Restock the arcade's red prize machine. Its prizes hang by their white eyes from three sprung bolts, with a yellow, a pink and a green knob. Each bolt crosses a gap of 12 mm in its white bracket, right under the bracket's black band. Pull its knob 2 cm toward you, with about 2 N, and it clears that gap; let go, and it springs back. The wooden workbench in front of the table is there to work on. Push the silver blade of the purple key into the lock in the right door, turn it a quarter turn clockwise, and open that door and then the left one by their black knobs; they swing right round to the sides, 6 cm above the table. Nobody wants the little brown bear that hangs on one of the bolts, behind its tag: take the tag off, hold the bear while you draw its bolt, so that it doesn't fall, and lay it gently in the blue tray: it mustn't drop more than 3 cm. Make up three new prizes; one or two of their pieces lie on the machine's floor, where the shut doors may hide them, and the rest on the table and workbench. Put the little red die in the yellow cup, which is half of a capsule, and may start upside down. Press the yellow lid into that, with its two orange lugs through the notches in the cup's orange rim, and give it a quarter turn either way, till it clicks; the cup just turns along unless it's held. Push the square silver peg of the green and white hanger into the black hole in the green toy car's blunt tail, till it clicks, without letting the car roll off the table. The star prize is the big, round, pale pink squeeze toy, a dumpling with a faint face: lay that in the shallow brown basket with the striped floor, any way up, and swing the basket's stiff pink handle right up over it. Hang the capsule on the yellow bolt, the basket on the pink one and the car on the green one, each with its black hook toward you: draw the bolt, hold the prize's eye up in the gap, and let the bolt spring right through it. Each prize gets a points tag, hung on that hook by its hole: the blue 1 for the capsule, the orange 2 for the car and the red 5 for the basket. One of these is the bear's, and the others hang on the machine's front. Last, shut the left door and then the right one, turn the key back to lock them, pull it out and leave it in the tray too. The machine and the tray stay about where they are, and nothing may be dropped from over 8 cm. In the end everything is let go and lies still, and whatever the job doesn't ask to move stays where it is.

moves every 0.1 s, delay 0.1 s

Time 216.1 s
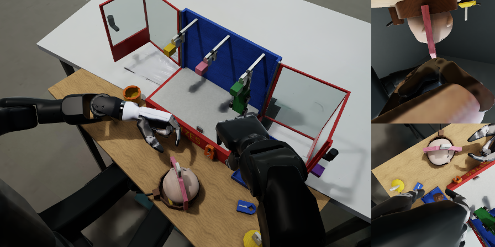C557 R521646331483599497472499596039e532605242 L490677351527483405595486529032e387675376

L505490502
L505490502
L505490502
L504490502
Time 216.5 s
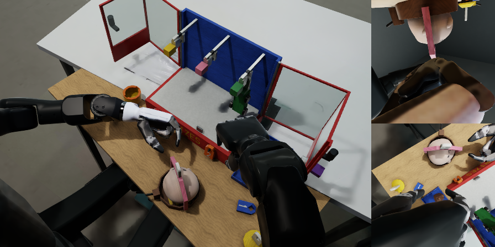C557 R521647331483599496472499596039e532605242 L490677351527483405595487529032e387675376

L503493501
L502495501
L502497501
L501498501
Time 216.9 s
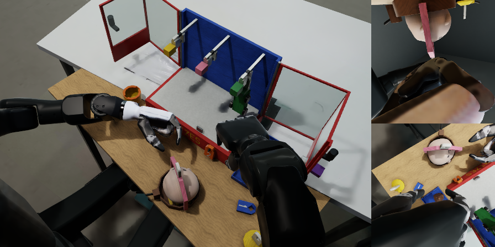C557 R521647331484599496472499596039e532605242 L491676352528482406594486530032e388675376

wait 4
L501505494
L502509490500499500500
L502510488
L500510488
L500510489
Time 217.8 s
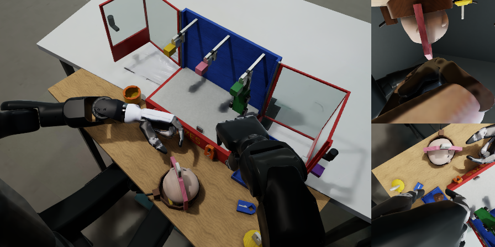C557 R521647331484599496472499596039e532605242 L492677350529483406594485531032e389676374

L500509491499499501500
L500508492
L499508492
L500508492
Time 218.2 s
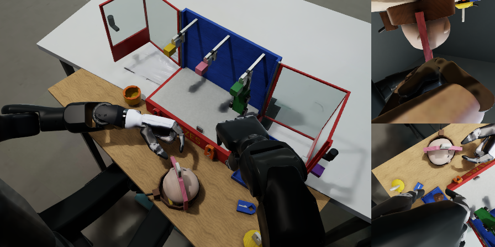C557 R521647331484599496472499596039e532605242 L493679347530482406593485533032e389678372

L500508493
L500506495
L499504497
L499503498
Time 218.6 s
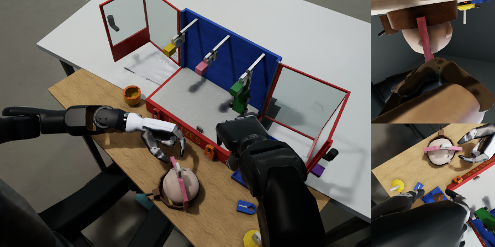C557 R521647331484599496472499596039e532605242 L493680345530482406594486532032e389679371

L499504498
L499504499
L499503499
L499503499
L499502499
hold
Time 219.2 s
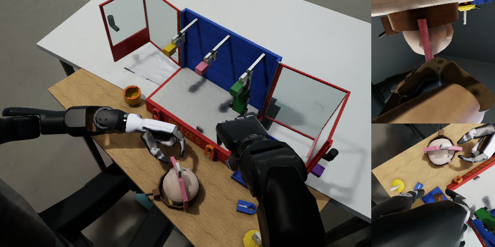C557 R521647331484599496472499596039e532605242 L493681345530482406594486532032e389679371

hold
hold
L500500500500500500469
L500500500500500500469
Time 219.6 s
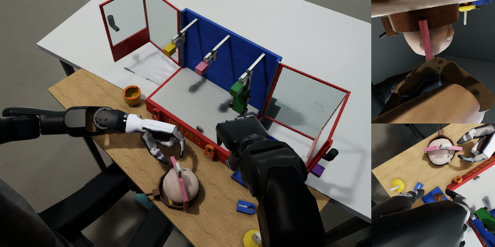C557 R521647331484599496472499596039e532605242 L493681345530482406594486532020e389679371

L500500500500500500494
hold
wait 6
L500487500
L500474501
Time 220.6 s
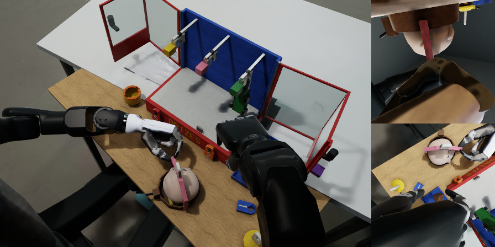C557 R521647331484599496472499596039e532605242 L493681345530482406594487532007e388679371

L494465512500493497497
L489462527500485496497
L484469533500483496497
L481480531500484498497
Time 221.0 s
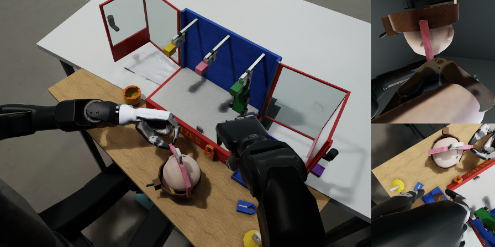C557 R521647331484599496472499596039e532605242 L491670350541482411588485544007e385678373

L486489522499489499497
L486486521499489499497
L485484525499487499497e481492510
L487484520500490498497e483489513
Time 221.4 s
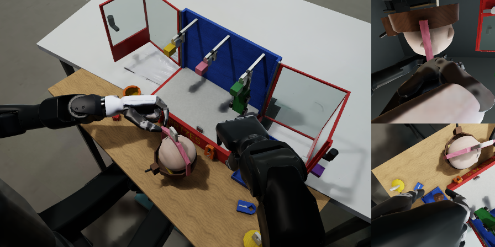C557 R521647331484599496472499596039e532605242 L486665360557480420579485560007e377679373

L488488518501491500497
L490488516501491501497
L491487513501493499497e491489512
L492489511500494499497e491485515
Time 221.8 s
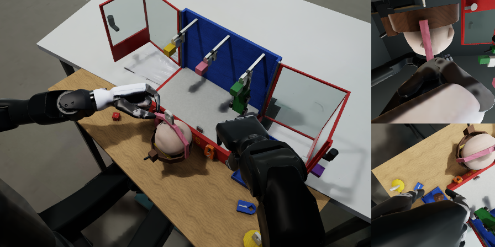C557 R521647331484599496472499596039e532605242 L483661368568480429569486571007e372676377

L493492510501496500497
L494486512502494501497
L493484515502491502497e496458537
L495485510504495502497e498466529
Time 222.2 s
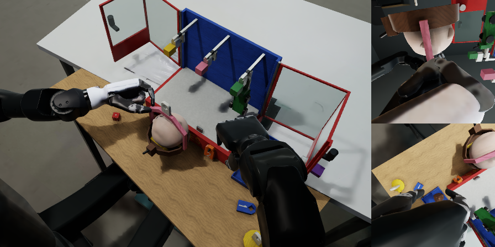C557 R521647331484599496472499596039e532605242 L480661372575480437562490578007e369671382

L498486505505499500497
L500489503
L500494500
L501495500
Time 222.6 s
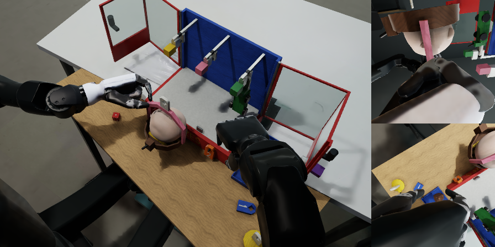C557 R521647331484599496472499596039e532605242 L479658373577484439560488579007e369664388

L501495500
L500495500
L500497500
hold
hold
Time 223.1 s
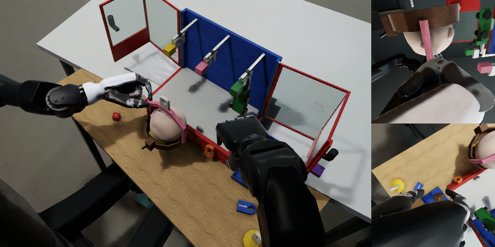C557 R521647331484599496472499596039e532605242 L479657373577484438560487579007e369664388

hold
R500500507505501500496
R499499514510502501500
R498500519515502502500
R497502522517503502500
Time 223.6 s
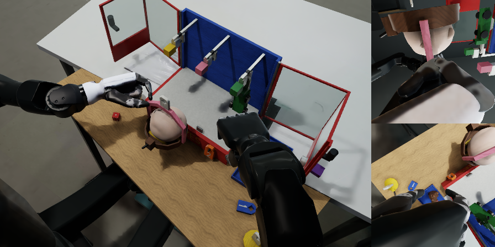C557 R521645335484598507474489596039e532607242 L479657373577484438560487579007e369664388

R496504522517503502500
R495505522517503502500
R495505522517503502500
R494506522517503503500
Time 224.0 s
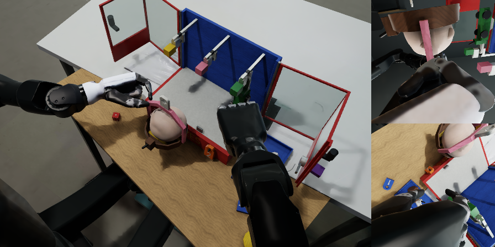C557 R521644345485593534478464591039e532615242 L479657373577484438560487579007e369664388

R494506521518503503500
R493506521518503503500
R493506520517503503500
R492505520517503503500
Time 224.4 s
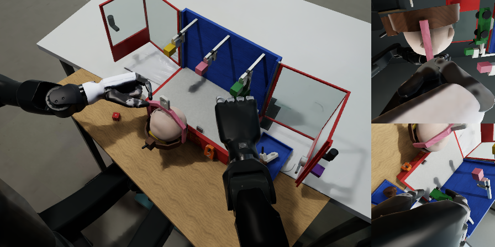C557 R520643353486580558482440578039e531627244 L479657373577484438560487579007e369664388

R493505520517504502500
R493505520517504502500e485545515
R492505520517504503500e482548517
R492506519518505505500
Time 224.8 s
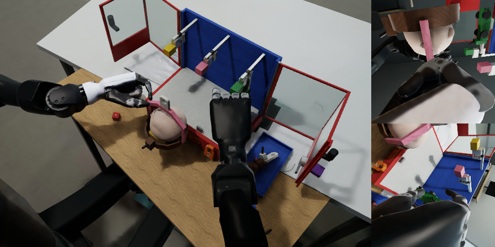C557 R519642361491563577485422561039e527640249 L479657373577484438560487579007e369664388

R490507519517506504500
R490505519517506503500
R489502519517505503500
R489502519517506503500e463544527
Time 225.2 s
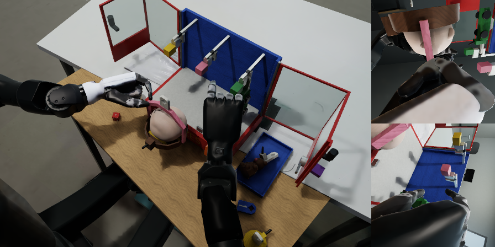C557 R517642368497541591491409540039e519656257 L479657373577484438560487579007e369664388

R488502518517507503500e457545529
R486505517517506505500
R488507512510503504500
R490504510508503503500
